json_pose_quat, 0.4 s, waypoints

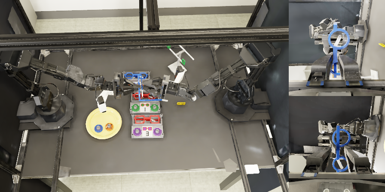R -26 6 274, 28 96 6, 2 6 -100, 30. L -41 35 275, -15 -99 -3, 1 3 -100, 7. Camera -628 38 1175, 52 -3 -86, -5 -100 0
{"right": {"position": [-0.026, 0.006, 0.274], "rotation": [0.720, -0.679, 0.096, -0.104], "gripper": 0.030}, "left": {"position": [-0.041, 0.035, 0.275], "rotation": [0.052, -0.054, -0.716, 0.695], "gripper": 0.007}}

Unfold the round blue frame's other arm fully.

{"right": {"position": [-0.024, 0.007, 0.274], "rotation": [0.719, -0.679, 0.098, -0.109]}, "left": {"rotation": [0.052, -0.053, -0.715, 0.695], "gripper": 0.000}}
